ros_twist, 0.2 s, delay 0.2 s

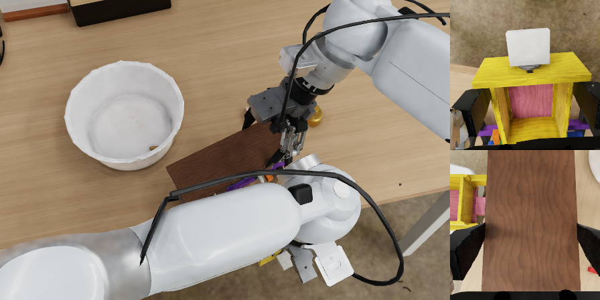R 594 -80 146, -12 49 -87, 97 25 1, 82. L 441 -77 85, 18 5 -98, -24 97 0, 75. Camera 181 80 1010, 44 -11 -89, -24 -97 0

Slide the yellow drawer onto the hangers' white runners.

right_twist: {linear: {x: 0.000, y: 0.000, z: 0.000}, angular: {x: 0.00, y: 0.00, z: 0.00}}
right_gripper: {position: 0.042}
left_twist: {linear: {x: 0.037, y: 0.011, z: -0.004}, angular: {x: 0.00, y: 0.01, z: 0.01}}
left_gripper: {position: 0.034}
